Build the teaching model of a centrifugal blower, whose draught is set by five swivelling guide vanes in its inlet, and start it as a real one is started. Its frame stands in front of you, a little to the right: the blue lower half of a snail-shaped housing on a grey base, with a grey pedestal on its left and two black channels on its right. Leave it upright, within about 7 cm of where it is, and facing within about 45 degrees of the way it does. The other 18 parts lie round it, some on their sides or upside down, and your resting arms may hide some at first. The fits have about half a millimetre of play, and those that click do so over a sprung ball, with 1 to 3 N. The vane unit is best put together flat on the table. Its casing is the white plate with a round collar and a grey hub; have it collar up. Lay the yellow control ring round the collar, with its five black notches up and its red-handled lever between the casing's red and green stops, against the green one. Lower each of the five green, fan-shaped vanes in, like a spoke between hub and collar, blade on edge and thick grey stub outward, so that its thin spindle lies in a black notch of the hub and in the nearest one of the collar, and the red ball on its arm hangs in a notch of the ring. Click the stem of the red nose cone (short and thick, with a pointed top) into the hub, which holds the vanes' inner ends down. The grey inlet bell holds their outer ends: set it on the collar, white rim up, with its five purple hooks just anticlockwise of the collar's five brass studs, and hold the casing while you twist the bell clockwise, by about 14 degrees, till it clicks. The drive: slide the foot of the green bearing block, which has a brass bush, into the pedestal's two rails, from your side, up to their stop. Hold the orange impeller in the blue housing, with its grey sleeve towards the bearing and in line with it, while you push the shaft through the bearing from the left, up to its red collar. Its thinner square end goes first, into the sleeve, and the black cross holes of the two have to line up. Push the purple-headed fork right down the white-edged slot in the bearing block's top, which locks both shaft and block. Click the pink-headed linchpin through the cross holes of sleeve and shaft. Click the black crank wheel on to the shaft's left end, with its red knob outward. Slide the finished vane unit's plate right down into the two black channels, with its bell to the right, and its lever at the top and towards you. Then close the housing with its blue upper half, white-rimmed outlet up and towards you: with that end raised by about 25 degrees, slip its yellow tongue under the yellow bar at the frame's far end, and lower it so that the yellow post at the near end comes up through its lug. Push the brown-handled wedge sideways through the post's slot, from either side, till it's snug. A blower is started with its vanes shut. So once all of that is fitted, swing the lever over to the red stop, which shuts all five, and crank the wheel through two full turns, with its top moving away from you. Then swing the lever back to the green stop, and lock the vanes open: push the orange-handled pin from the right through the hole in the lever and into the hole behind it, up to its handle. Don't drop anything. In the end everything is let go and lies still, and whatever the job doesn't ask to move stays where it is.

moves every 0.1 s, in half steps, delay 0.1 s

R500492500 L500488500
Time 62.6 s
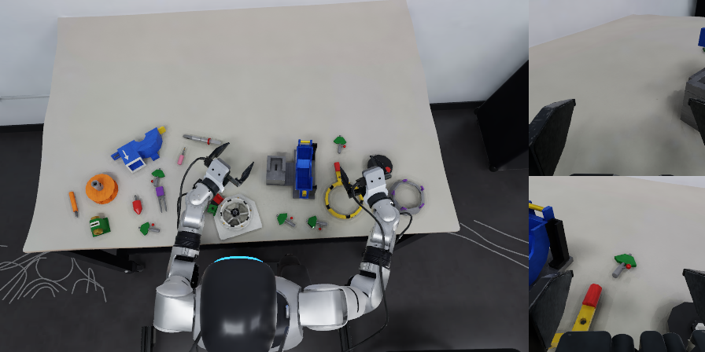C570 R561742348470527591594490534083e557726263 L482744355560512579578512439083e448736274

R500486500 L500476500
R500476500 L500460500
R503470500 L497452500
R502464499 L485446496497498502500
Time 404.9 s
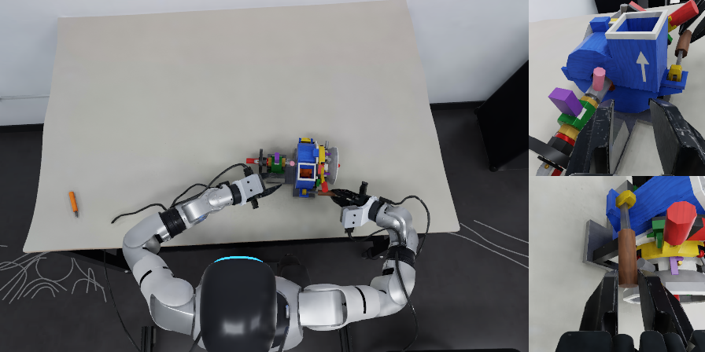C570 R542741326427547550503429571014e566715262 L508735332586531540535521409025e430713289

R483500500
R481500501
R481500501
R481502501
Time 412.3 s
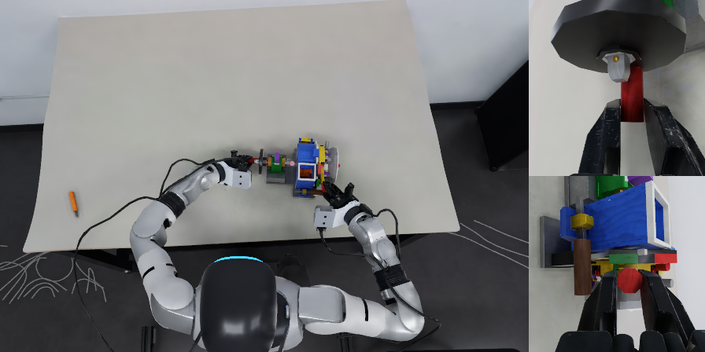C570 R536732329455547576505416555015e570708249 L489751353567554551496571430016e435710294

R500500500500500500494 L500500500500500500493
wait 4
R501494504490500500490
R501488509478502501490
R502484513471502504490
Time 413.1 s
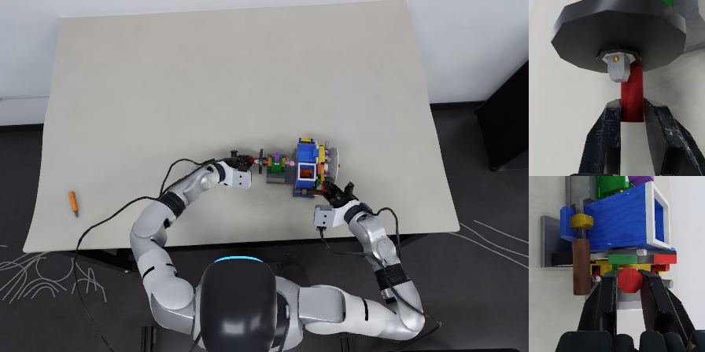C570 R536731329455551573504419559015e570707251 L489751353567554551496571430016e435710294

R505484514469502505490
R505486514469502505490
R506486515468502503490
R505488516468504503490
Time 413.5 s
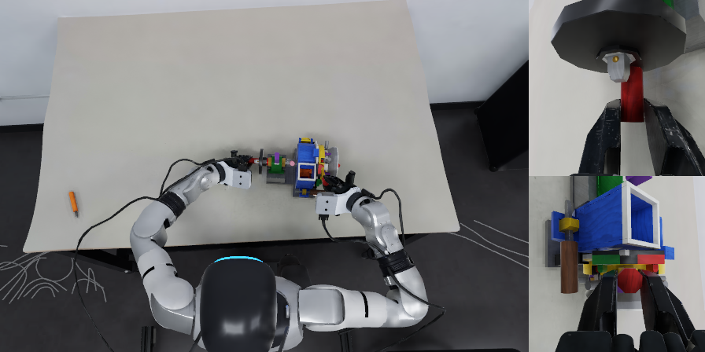C570 R537728332454564561505433574015e571703260 L489751353567554551496571430016e435710294

R506490515466504505490
R507490517469504505490
R507490517469502505490
R505496511480502502490
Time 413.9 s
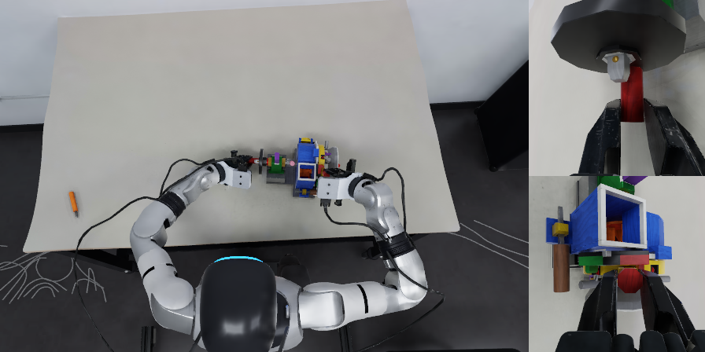C570 R537725335453573550506447584015e570701267 L489751353567554551496571430016e435710294

R505500504488502501490
R504502502
R504502502
hold
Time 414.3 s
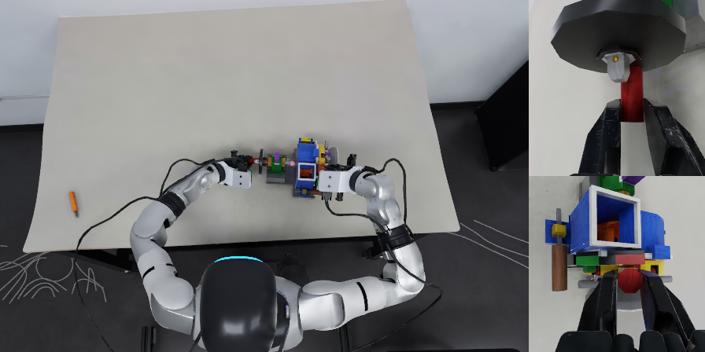C570 R537725336453574548506448585015e570700269 L489751353567554551496571430016e435710294

hold
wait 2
L500502493
L499504486
L497502472
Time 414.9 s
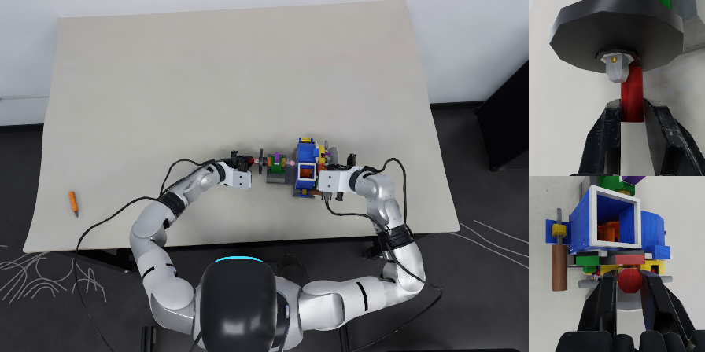C570 R537725336453574548506448585015e570700269 L489751352567554550496571429016e434710293

L497498465
L497486462
L498478467
L498470477
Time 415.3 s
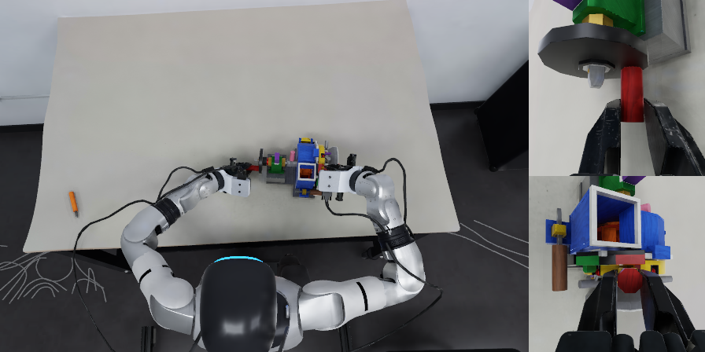C570 R537725336453574548506448585015e570700269 L488750346567554550495571430016e430709291

L500464483
L500458497
L502456506
L501460519
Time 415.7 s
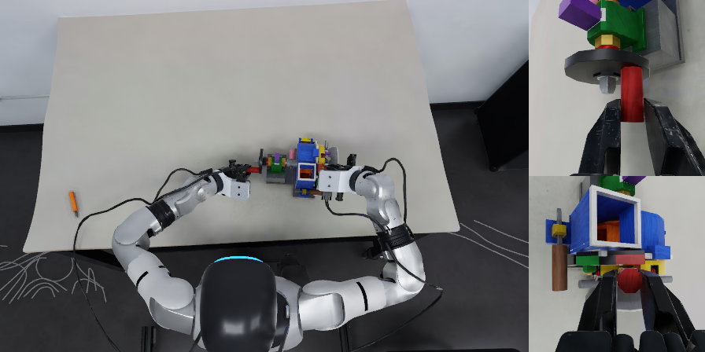C570 R537725336453574548506448585015e570700269 L488743345567555550495571429016e427705291

L502462526
L503472538
L503480545
L500498544
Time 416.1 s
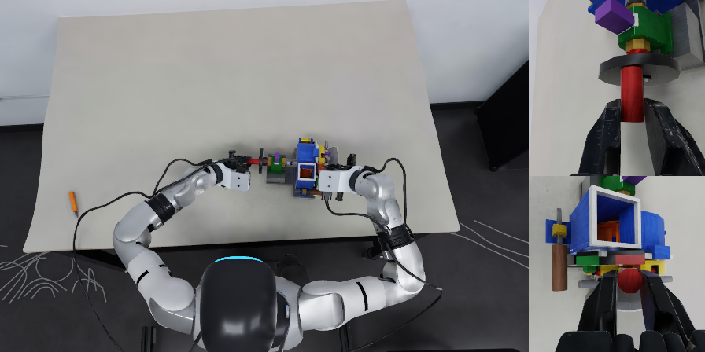C570 R537725336453574548506448585015e570700269 L489739351567554551496571430016e430704293

L502510540
L502520533
L499528530
L503534518
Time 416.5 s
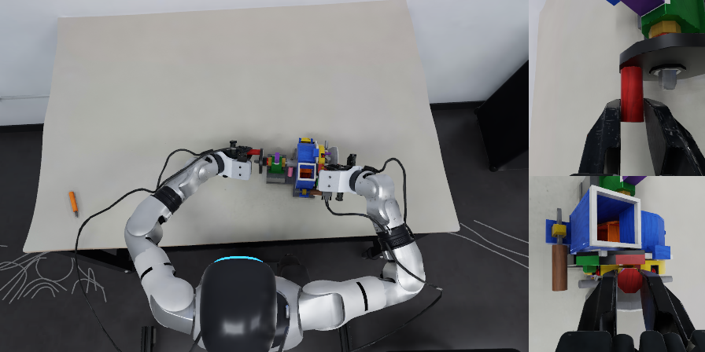C570 R537725336453574548506448585015e570700269 L489742356567554551496571429016e435706295

L498540511
L499538496
L498536487
L498530477
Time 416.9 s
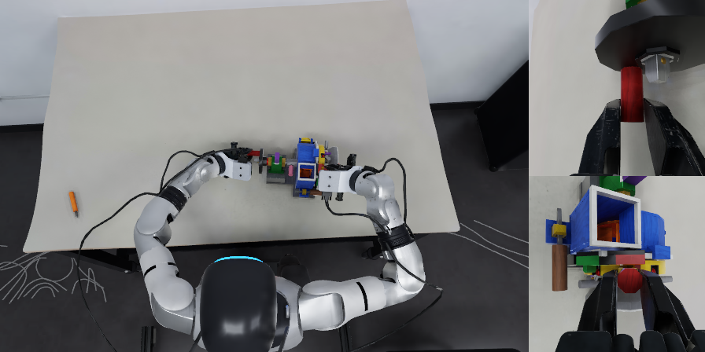C570 R537725336453574548506448585015e570700269 L489748356567554551497571429016e437709295

L498526470
L499516461
L498506460
L500492458
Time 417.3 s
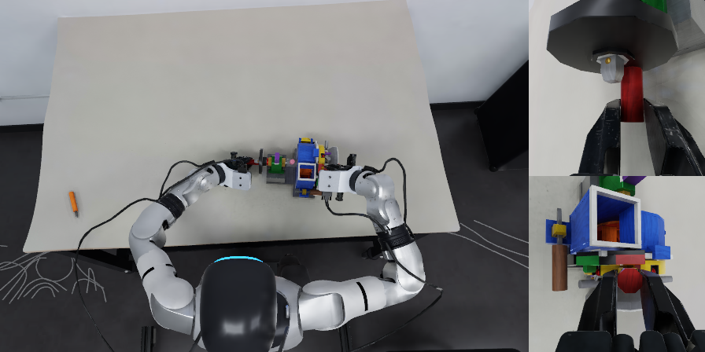C570 R537725336453574548506448586015e570700269 L489752350567554550496570429016e433710293

L502482462
L499472471
L502466476
L502462489
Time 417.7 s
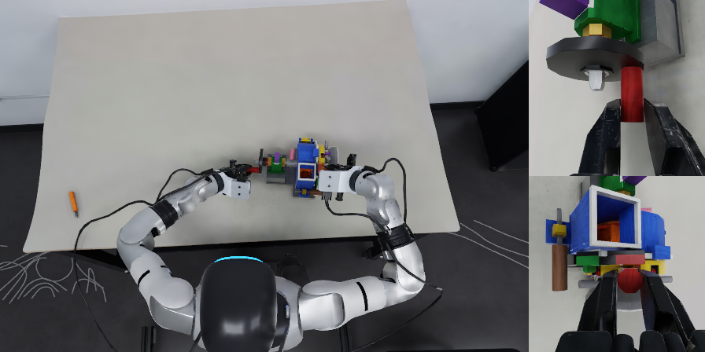C570 R537725336453574548506448586015e570700269 L488747344567554550495571430016e428707290

L503456498
L501458512
L501460522e505494506
L502468533e514500512
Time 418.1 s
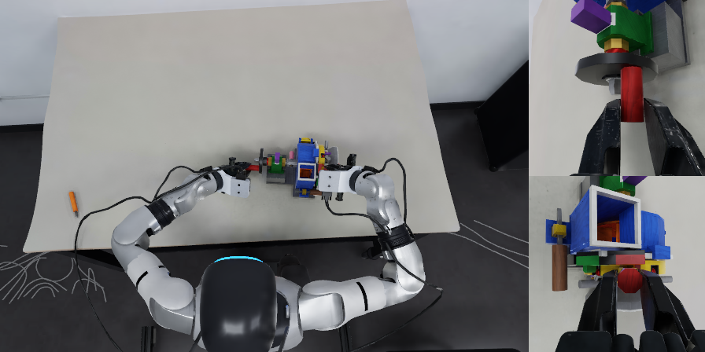C570 R537725336453574548506448586015e570700269 L488742345567556549495570429016e428705291

L502472543
L502486548
L505502541
L503514538
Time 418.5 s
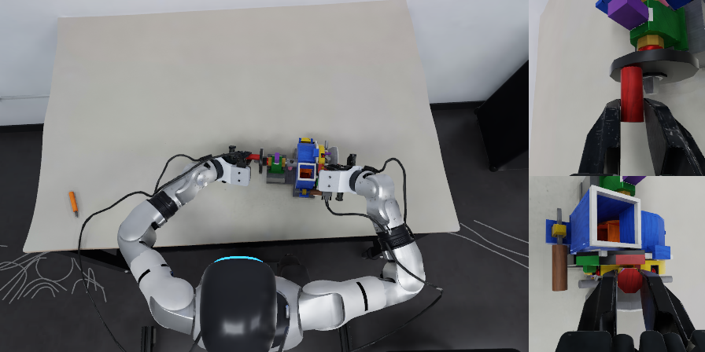C570 R537725336453574548506448586015e570700269 L489740354567554551497571429016e432706294

L503522532
L500530524
L501536514
L500538503
